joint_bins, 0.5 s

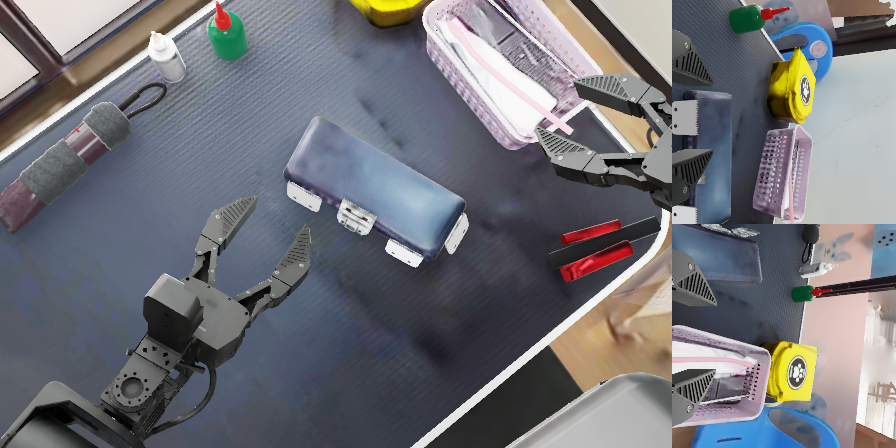R joints -15 -116 85 -150 -57 -28 -34, 297 -301 179, 78 21 -59, 28 -96 3, 61. L joints -56 62 -100 -114 52 -7 1, 380 4 105, 41 -83 -39, -90 -45 0, 60. Camera 203 43 960, 16 -10 -98, -55 -83 0

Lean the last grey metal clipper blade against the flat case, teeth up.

128 128 128 128 128 128 128 146 128 128 128 128 128 128 128 146
